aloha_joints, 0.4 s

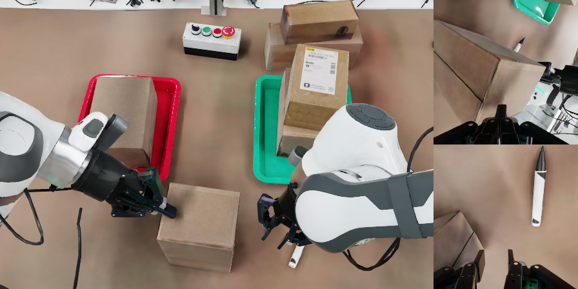R joints 66 1 -7 -150 43 150 51, 194 -119 112, -23 27 -94, -51 -85 -12, 32. L joints -49 -14 -4 -154 -86 139 8, 210 85 230, -22 -75 -62, 27 -66 70, 0. Camera -8 -3 860, 49 0 -87, 0 -100 0
[-0.847, -0.239, -0.066, -2.692, -1.500, 2.423, 0.145, 0.00, 1.147, 0.017, -0.115, -2.612, 0.750, 2.626, 0.897, 0.36]

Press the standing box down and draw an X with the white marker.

[-0.847, -0.220, -0.066, -2.699, -1.534, 2.429, 0.190, 0.01, 1.168, -0.008, -0.091, -2.648, 0.099, 2.663, 1.517, 0.47]
